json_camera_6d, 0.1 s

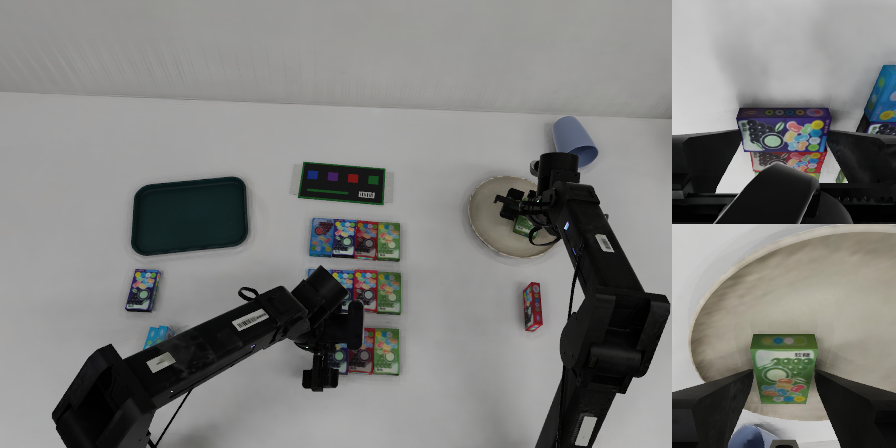R 405 -13 996, 16 9 98, -92 -36 19, 57. L -2 227 861, 36 47 81, 5 -87 48, 81. Camera 883, 1 -48 -88
{"right": {"position": [0.405, -0.013, 0.996], "rotation": [-0.367, 0.930, -0.026, -0.916, -0.356, 0.185], "gripper": 0.057}, "left": {"position": [-0.002, 0.227, 0.861], "rotation": [-0.931, 0.133, 0.339, 0.051, -0.874, 0.484], "gripper": 0.081}}

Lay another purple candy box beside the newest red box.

{"right": {"position": [0.403, -0.013, 0.994], "rotation": [-0.362, 0.932, -0.031, -0.919, -0.352, 0.177], "gripper": 0.046}, "left": {"position": [0.000, 0.224, 0.864], "rotation": [-0.931, 0.137, 0.338, 0.042, -0.880, 0.472], "gripper": 0.088}}
